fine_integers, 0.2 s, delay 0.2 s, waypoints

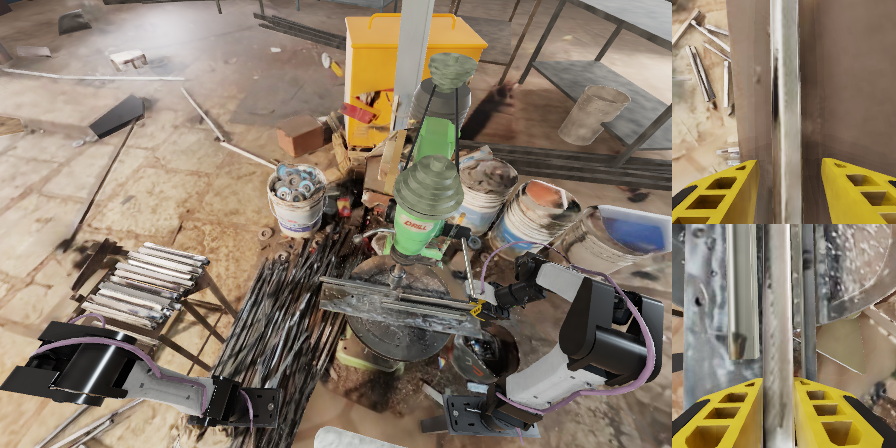R 259 -336 84, 6 45 -89, 99 -15 -1, 18. L 54 684 18, 14 45 -88, 95 -30 0, 41. Camera -67 71 870, 62 1 -78, 3 -100 1
25937,-33600,8368,-21128,-18127,-5013,1791,5412,68364,1807,-22524,-16515,-5710,4139

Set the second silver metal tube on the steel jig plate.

25971,-33643,8416,-21120,-18132,-4892,3058,5250,68428,1795,-22513,-16455,-5782,0
